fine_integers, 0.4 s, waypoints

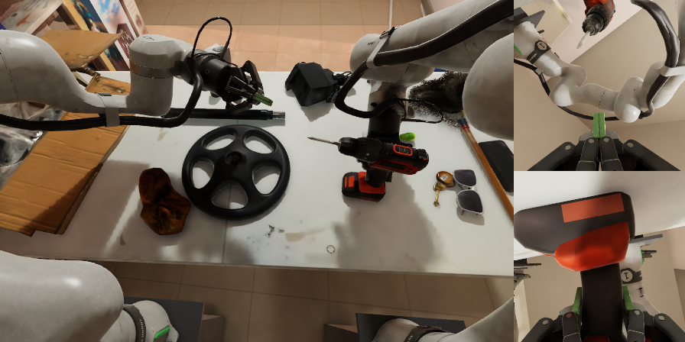R 394 -270 100, -89 9 -44, -17 -98 13, 47. L 476 26 285, -54 -84 3, 68 -42 60, 0. Camera 73 3 699, 48 7 -88, 6 -100 -4
39356,-26976,10048,26291,-3325,-16450,4664,47608,2581,28545,16381,2910,-11745,42

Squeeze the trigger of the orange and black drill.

39282,-27171,9759,26235,-3347,-16411,7746,47600,2574,28542,16392,2927,-11735,4
